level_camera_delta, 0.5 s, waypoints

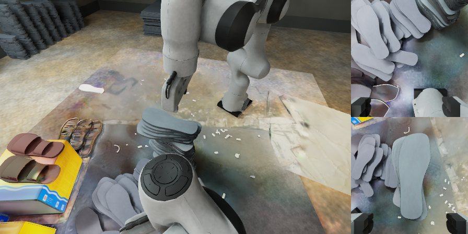R 13 346 388, 1 100 0, 33 0 94, 78. L -12 490 78, 0 100 -3, 93 1 37, 78. Camera 832, 0 74 67, 100 0 0

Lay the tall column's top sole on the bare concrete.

R493632509494499481500 L500500500
